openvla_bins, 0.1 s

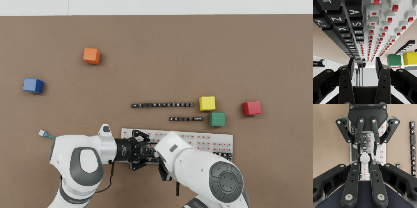R 8 166 705, -35 8 93, 7 -99 11, 15. L -8 168 789, 82 11 56, 7 -99 9, 42. Camera 867, 0 -11 -99

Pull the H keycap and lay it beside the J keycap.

128 128 128 128 128 128 0 128 128 128 128 128 128 123
